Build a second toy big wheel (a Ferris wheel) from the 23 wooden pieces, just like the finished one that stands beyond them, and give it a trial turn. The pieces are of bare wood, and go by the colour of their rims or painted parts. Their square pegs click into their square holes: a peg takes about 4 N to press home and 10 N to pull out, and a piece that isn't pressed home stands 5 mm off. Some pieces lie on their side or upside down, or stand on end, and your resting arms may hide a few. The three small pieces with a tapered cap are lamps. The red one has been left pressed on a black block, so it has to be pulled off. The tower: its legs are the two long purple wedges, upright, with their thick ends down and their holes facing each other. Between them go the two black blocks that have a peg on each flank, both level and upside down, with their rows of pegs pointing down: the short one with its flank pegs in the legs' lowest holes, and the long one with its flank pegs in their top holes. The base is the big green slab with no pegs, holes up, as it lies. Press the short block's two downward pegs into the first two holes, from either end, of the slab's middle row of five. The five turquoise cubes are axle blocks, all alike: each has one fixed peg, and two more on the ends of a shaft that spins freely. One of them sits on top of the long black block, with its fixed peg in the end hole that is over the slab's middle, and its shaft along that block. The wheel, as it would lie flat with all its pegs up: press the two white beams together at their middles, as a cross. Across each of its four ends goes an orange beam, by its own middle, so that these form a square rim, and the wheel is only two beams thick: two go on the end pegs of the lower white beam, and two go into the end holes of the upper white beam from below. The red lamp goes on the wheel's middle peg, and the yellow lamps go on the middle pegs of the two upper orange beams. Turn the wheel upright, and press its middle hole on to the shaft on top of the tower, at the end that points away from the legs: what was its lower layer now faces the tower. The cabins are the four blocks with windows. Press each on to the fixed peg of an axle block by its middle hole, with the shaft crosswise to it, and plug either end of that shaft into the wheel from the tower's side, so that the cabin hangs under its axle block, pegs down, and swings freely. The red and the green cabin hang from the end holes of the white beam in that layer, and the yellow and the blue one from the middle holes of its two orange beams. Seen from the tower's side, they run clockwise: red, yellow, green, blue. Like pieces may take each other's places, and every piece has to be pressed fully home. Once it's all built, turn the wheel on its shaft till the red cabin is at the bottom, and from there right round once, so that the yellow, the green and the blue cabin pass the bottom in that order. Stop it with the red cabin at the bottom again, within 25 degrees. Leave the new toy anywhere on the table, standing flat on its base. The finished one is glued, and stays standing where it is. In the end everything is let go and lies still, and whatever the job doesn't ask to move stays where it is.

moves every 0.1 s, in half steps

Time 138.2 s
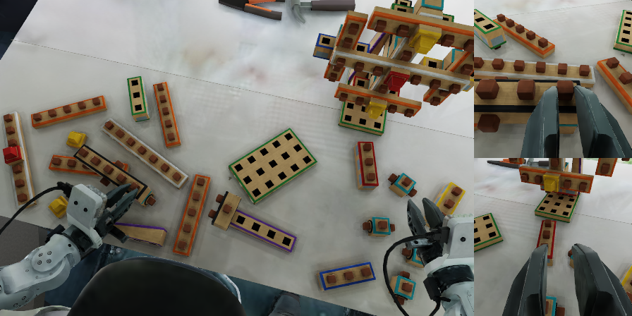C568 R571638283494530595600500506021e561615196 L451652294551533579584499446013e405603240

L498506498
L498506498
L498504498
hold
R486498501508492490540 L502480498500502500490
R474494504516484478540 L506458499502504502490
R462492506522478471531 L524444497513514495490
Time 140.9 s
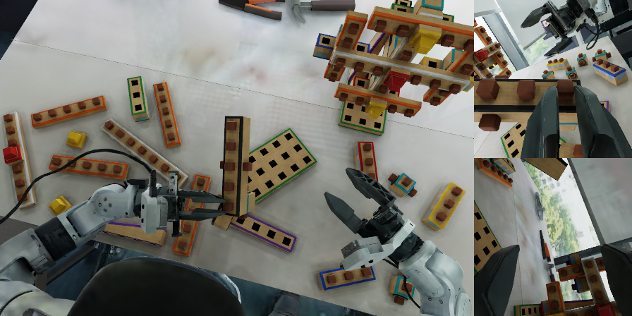C568 R537630289430501572523406523067e559631216 L495634279599493491495545411013e416630253

R457500499520472471500 L512484489511514493490
R457500499522474469500 L501480494509506494490
R457500499520474469500 L502474498508504492490
R459498501522474469500 L500474498508502492490
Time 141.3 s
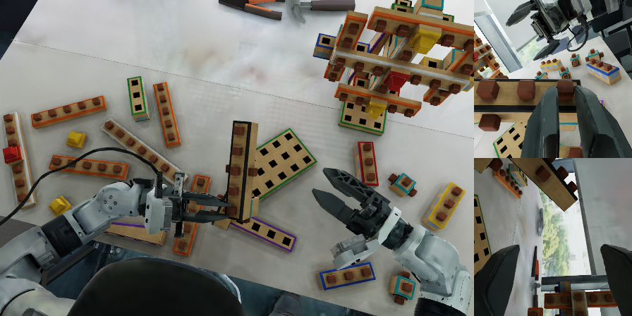C568 R531630289422506562504401514067e559631222 L496636278599495488491545411013e418631254

R459496501522474471500 L500472500508502490490
R459498501522474471500 L500476500508502492490
R459496501522474471500 L500482502505500493490
R459496501522474469500 L500490500
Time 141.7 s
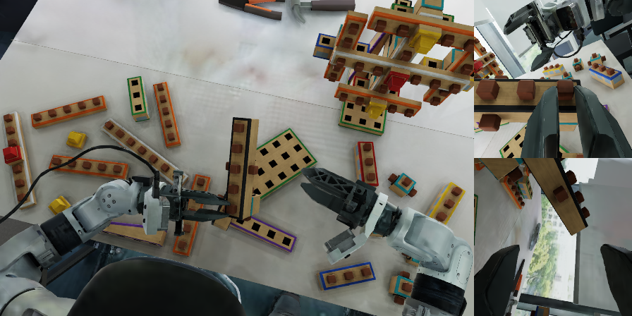C568 R524628290414514549482402497067e558630231 L496633278599492487492548413013e418631255

R459498501522474469500 L500494500
R461498500522474469500
R461496500522474469500
R473498500512482481500
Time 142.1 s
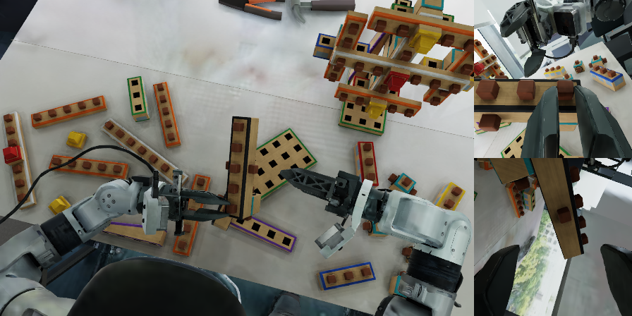C568 R518627291412524540467407482067e557628237 L496632278599491487493549413013e418631255

R473500500511482483500
R471500500513482483500
R471500500514482479500
R479500498509488486500
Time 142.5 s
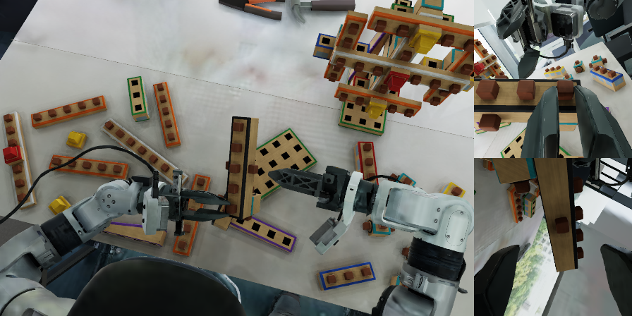C568 R514627291411531534459413472067e557624241 L496632278599491487493548413013e418631254

R481498498508488488500
R479494498510486488500
R477494499511486485500
R477496499511486483500
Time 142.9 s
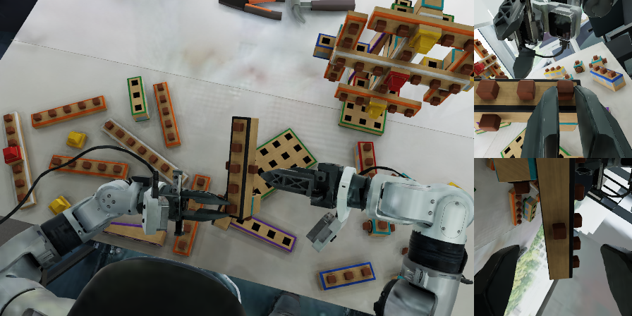C568 R512626292412536531454418465067e557622243 L496632278599491487493548413013e418631254

R481496498510488488500
R487496497505490493500
R491498498502494498500
R493496497
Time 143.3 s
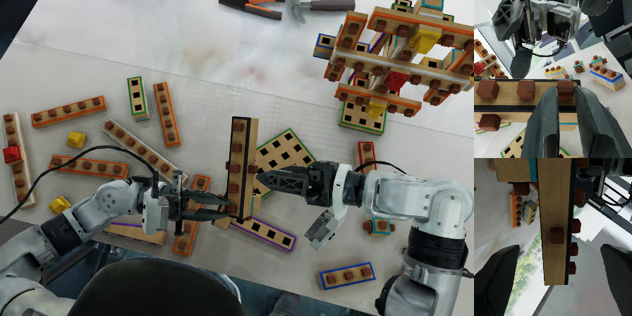C568 R511626291412539529453421461067e557621244 L496632278599491487493548413013e418631254

R494496499
R493494497
R494496499
R496498499
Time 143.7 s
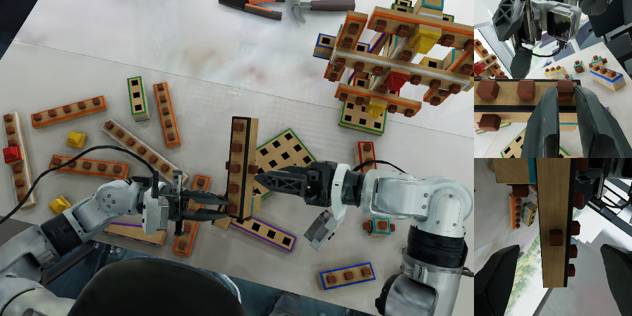C568 R510626291412539527453421461067e557620244 L496632278599491487493548413013e418631254

R496496501
R498496500
hold
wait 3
R483508508500502498500
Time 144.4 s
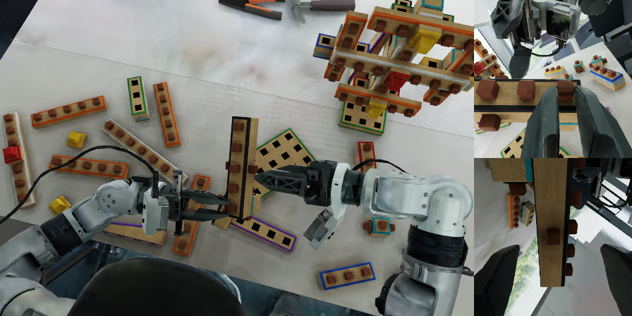C568 R510626291412539527453421460067e557620245 L496632278599491487493548413013e418631254

R470516515499502496500
R465518518499502494500
R471516517499502494500e499492506
R476514513e504488501
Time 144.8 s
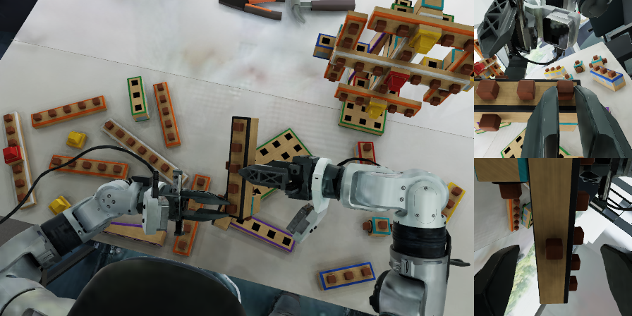C568 R504628294413541528451422461067e556621246 L496632278599491487493548413013e418631254

R481514508
R485514507
R487510507
R487510507
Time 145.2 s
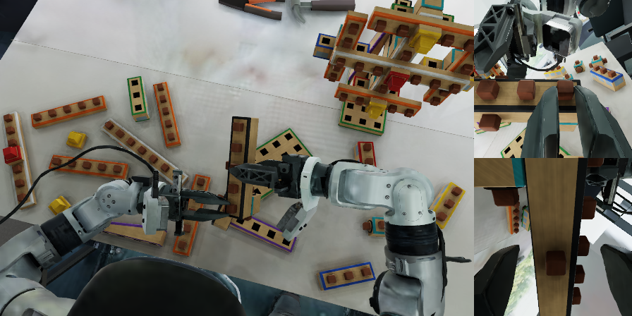C568 R501630295413541528451422462067e555620246 L496632278599491487493548413013e418631254

R488508509e502494502
R492508508e504490501
R495506505
R498504502
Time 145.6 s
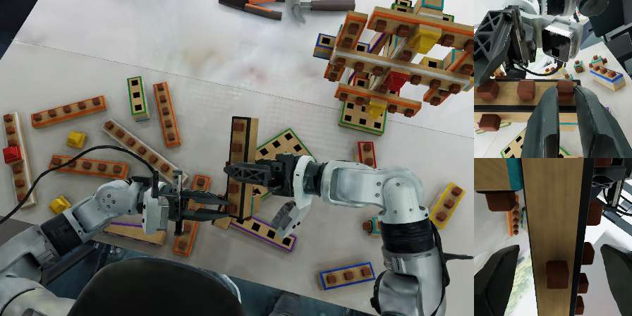C568 R499631296413541527451422462067e555620247 L496632278599491487493548413013e418631254

R502502502502502498460
R502500502502502498460
R504500501502502498460
R505502503500502498460
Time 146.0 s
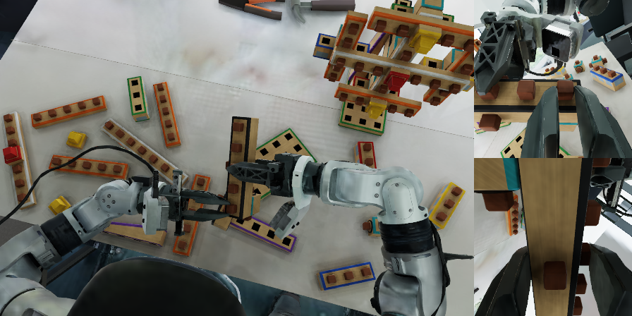C568 R499631296413541528451422461043e556620247 L496632278599491487493548413013e418631254

R505502503500502498460
R505502503500502498460
R504502501
R504502501
hold
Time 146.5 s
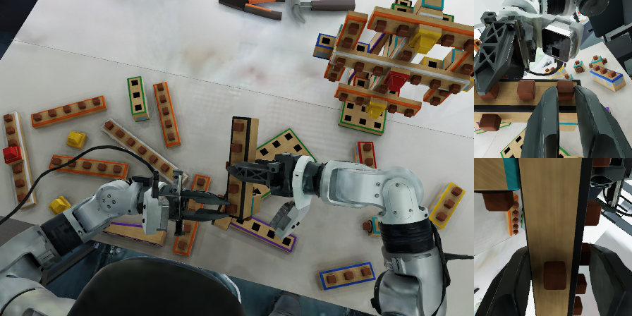C568 R499631296413541528451422461043e556620247 L496632278599491487493548413013e418631254

hold
L500500500500500502515
L500500500500500502515
L500500500500500502511
R491494498
